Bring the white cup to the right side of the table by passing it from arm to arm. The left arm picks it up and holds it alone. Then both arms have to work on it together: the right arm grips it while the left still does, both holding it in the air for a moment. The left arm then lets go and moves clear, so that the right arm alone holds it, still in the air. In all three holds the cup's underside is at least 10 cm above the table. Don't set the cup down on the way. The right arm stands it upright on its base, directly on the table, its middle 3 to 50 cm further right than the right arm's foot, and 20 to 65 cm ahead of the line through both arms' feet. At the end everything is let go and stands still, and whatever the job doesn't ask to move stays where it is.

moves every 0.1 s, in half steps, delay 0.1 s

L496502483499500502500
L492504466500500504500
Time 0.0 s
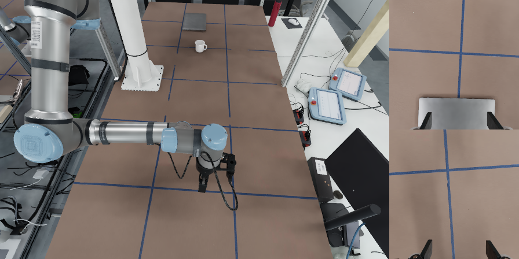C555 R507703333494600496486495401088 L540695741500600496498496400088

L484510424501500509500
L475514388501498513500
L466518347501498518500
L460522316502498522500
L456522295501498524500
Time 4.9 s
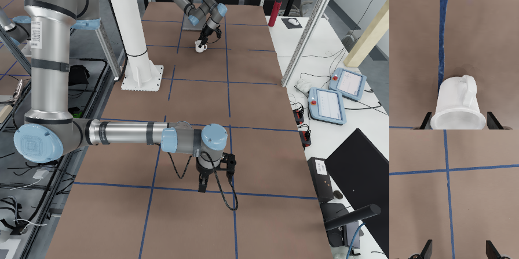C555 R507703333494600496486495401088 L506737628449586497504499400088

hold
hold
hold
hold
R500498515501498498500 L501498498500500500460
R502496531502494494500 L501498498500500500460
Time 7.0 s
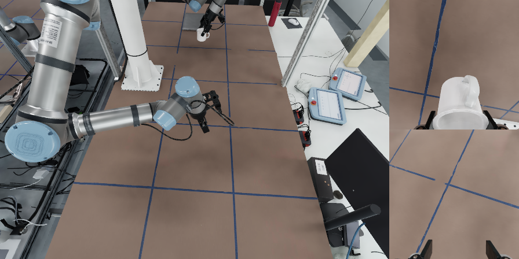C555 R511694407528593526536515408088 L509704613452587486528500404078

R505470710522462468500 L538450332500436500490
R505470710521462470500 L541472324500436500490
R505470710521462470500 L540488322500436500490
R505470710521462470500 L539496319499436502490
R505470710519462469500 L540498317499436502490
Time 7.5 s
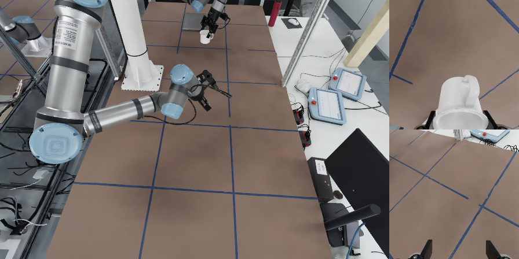C555 R512691435534585540554517417088 L515698590459587473555500417078

R505470710520462467500 L540500317499434502490
R503470710520462467500 L540502315499434502490
R505472712522462468500 L538502321500436500490
R505474710521462470500 L538502325500438500490
R510482710521464470500 L532502344500444500490
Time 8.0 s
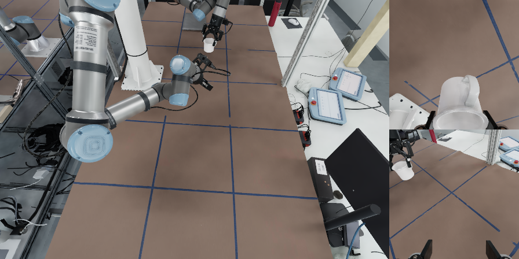C555 R513686470538573557573514433088 L522697561472587460582500442078

R512488711521464470500 L529502363500452500490
R516498710521464470500 L522502390499462502490
R520504712519464469500 L518504416499470502490
R525516705519466471500 L511504444499480502490
R530526699518468473500 L506504466500488500490
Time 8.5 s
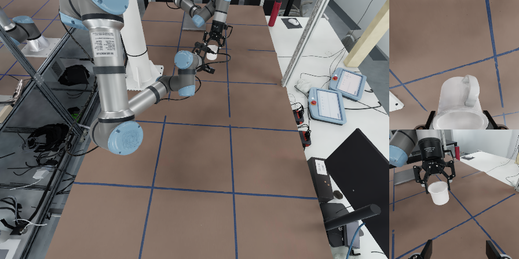C555 R515686501536560571586508450088 L526697543481587454592500461078

R531536675514472478500 L503504482500494500490
R531542654512476481500 L501504492
R529540618510482487500 L500504496
R525536591506486490500 L499504497
R517524559505492493500
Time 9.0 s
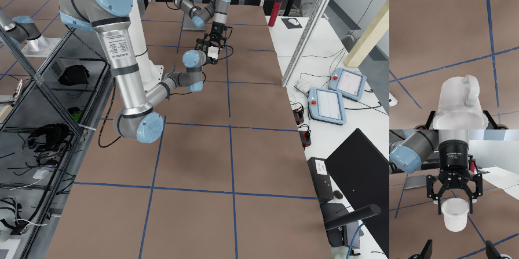C555 R520691524532551580592502462088 L526697541482587454593500464078

R511516537504494495500
R505508519
R502504512
R501502507
R500500504
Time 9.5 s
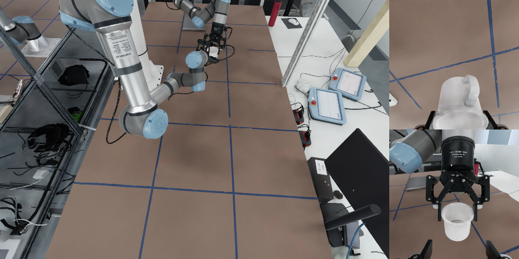C555 R521693528531550581593501464088 L526698541482587454593500464078

hold
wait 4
R502506510
R507514520
R516528544500502500500
R526540563
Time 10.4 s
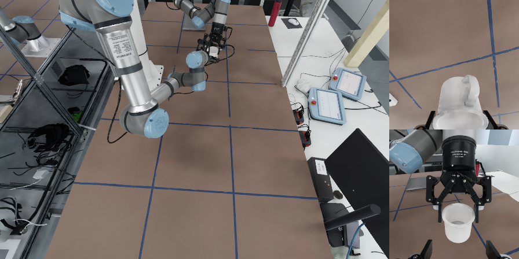C555 R522694530531549581593501464088 L526698541482587454593500464078

R530544573
R531544576
R527540570
R526536563
R521532554
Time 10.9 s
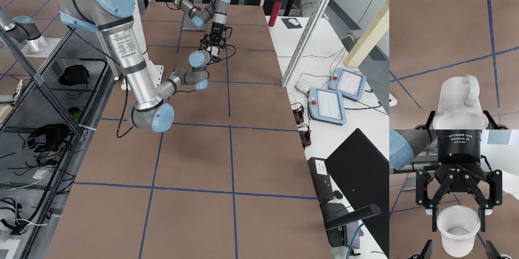C555 R525700540532549581593501463088 L526698541482587454593500464078

R519528547
R514520534
R510514524
R507510514
R505506509
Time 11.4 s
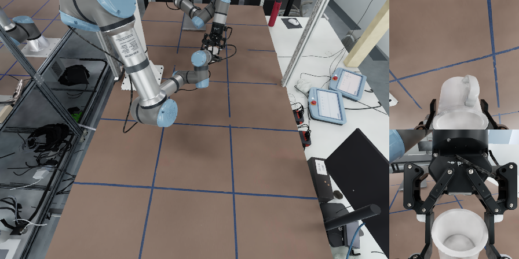C555 R528704546532549581593501463088 L526698541482587454593500464078

R502504505501500498460
R501502503501500498460
R502500501501500498460
hold
R502500501500500500460
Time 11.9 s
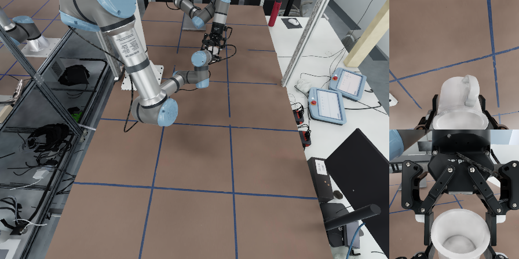C555 R528704547532549581593500463068 L526698541482587454593500464078

R502500501500500500460
R500500500500500500460
R500500500500500500460
hold
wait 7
L500500500500500500514
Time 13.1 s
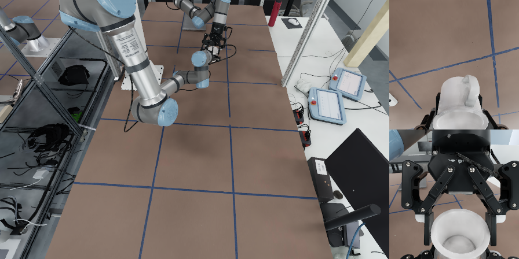C555 R528704547532549581593500463068 L526698541482587454593500464078

L500498500500500500510
L499498502500500500510
L499496502500500500510
L504480510500500500510
L507464520
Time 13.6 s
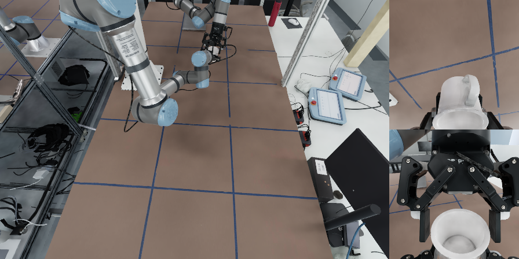C555 R528704547532549581593500463068 L526697541482587454593500464088

L516428544
L524394566
L528380605
L529374638
R498500484500504500490 L525392669
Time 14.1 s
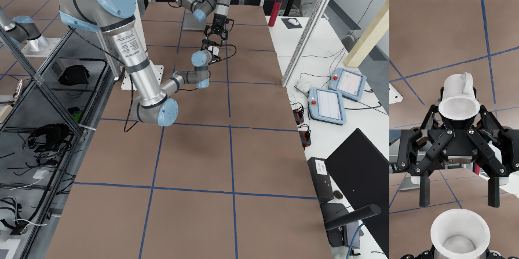C555 R528704547532549581593500463068 L529684550482587454593500464088

R496500468500508500490 L521412693
R493500428500518500490 L515432688
R490500394500528500490 L512448678
R485500355500538500490 L509462645
R483500328499544502490 L507472613
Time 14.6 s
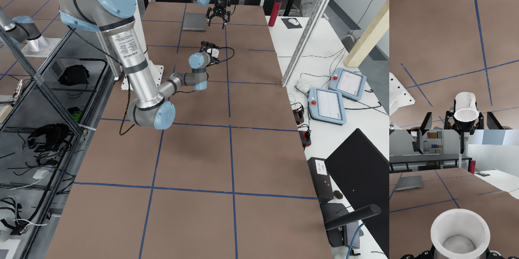C555 R528704540537549579591500457068 L531674574482587454593500464088

R480498310499550502490 L505482576
R478498298499552502490 L502490546
R479496292499554502490 L503494525
R478496289500554500490 L501498513
R478496289500554500490 L501498507
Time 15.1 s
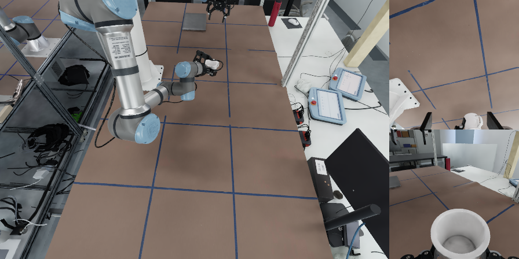C555 R525704508557549565575501434068 L532671586482587454593500464088

R477496286500554500490 L500500504
R477496286500554500490
R477498286500554500490
R477498286499554502490
R477498286497554501490
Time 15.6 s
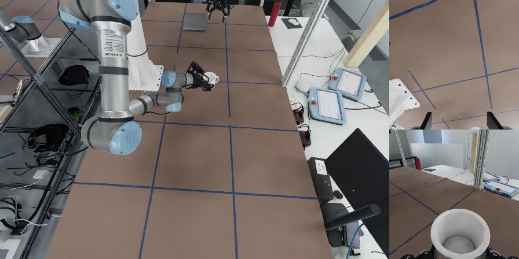C555 R522704479572550549556501417068 L532671586482587454593500464088

R477504286497554501490
R477508286498554499490
R476520288500554500490
R475532290500554500490
R476552293500552500490
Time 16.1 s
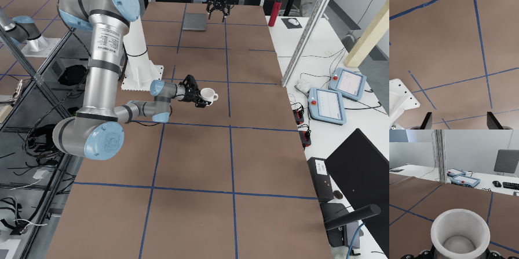C555 R518706444583551524527500404068 L532671586482587454593500464088

R476570297500550500490
R479596311498546499490
R480616325498542499490
R482622356498534499490
R487624382500528500490
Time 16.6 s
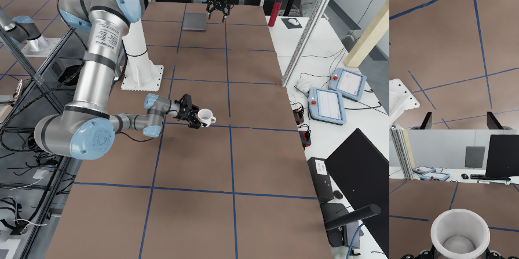C555 R515717419586551505505500400068 L532671586482587454593500464088

R490608416500520500490
R492590440500514500490
R495562465500508500490
R498538480
R499522491
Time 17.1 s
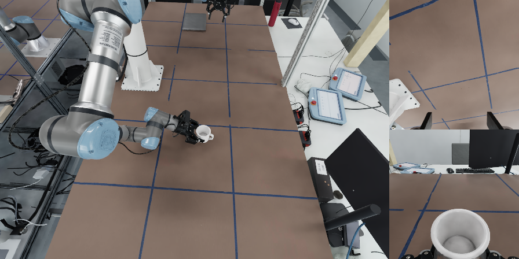C555 R513733405586551495495500400068 L532671586482587454593500464088

R500512496
R500506500
hold
hold
hold
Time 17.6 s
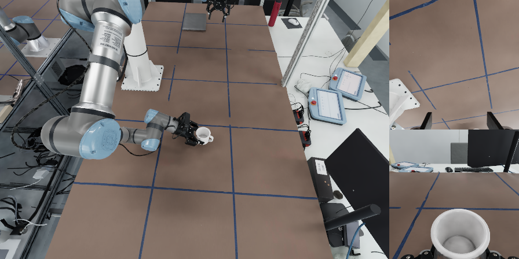C555 R513734405586551495494500400068 L532671586482587454593500464088

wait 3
R500512500
R500526500
R500542500
R500554500
R500550500
R500544500
R501536498
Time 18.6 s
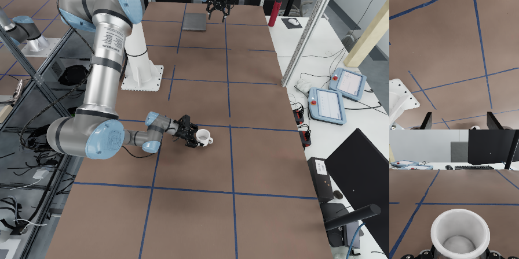C555 R513740405586551495494500400068 L532671586482587454593500464088

R501528498
R501520498
R500512500
R500506500
hold
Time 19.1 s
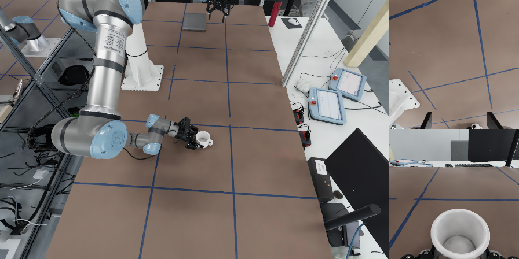C555 R513744405586551495494500400068 L532671586482587454593500464088

R498502499500500500520
R498502499500500500520
R496502498500500500520
R496500500500500500520
R485494500499500502520
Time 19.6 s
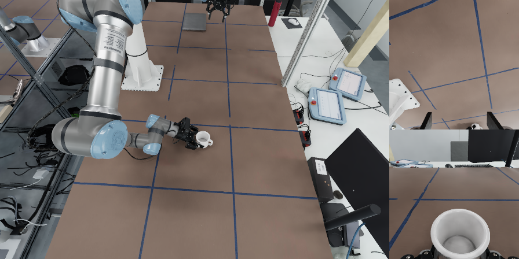C555 R513744405586551495494500400082 L532671586482587454593500464088

R474484500500500500506
R447466502
R423452503
R403432503
R393416503
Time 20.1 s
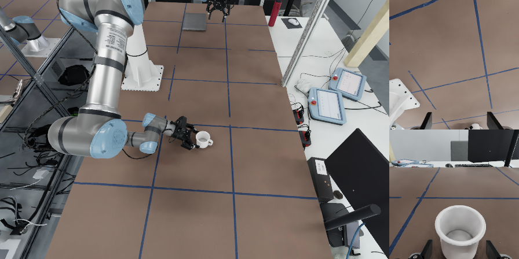C555 R506741406586551495494500400088 L532671586482587454593500464088

R403408503
R418404505
R440416503
R457428504
R473450502
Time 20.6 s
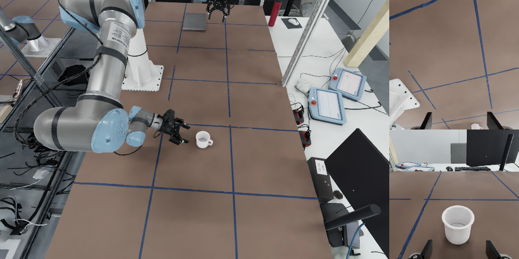C555 R493728406586551495494500400088 L532671586482587454593500464088

R485468500
R494480500
R498488499
R501492498
R501496498
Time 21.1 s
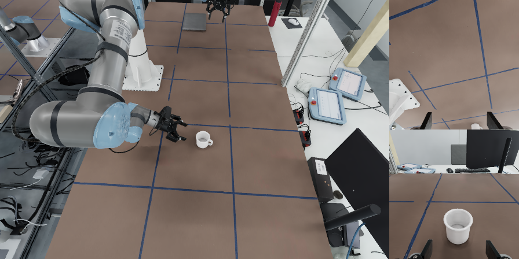C555 R491724407586551495494500400088 L532671586482587454593500464088

hold
hold
hold
hold
hold
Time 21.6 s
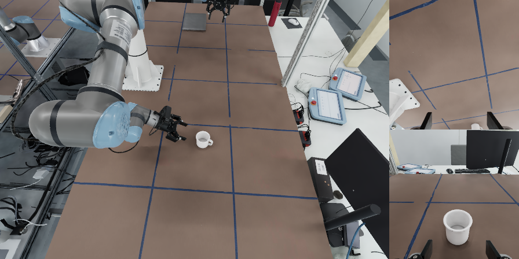C555 R491724406586551495494500400088 L532671586482587454593500464088

hold
hold
hold
hold
hold
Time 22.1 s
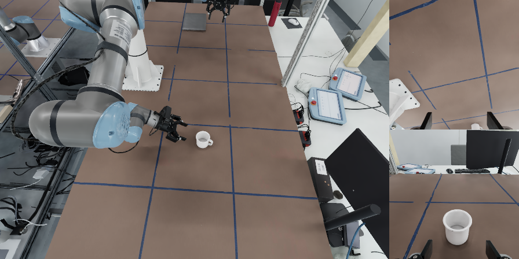C555 R491724406586550495494500400088 L532671586482587454593500464088

hold
hold
hold
hold
hold
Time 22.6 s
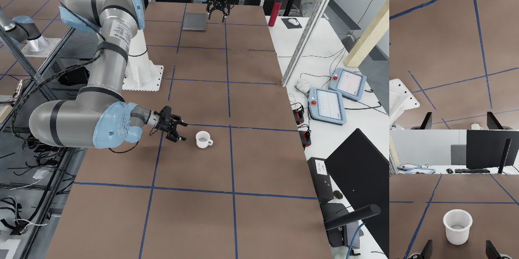C555 R491724406586551495494500400088 L532671586482587454593500464088

done
